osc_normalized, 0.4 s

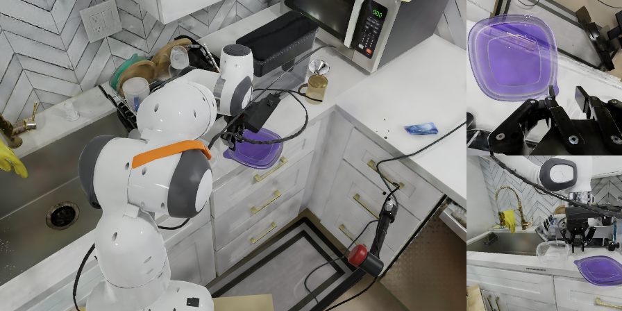R 523 -209 90, -3 0 -100, -83 56 3, 36. Camera -263 -153 1026, 62 -4 -78, -6 -100 0

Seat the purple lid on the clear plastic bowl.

[-0.023, -0.054, -0.184, -0.004, -0.006, 0.018, 0.19]
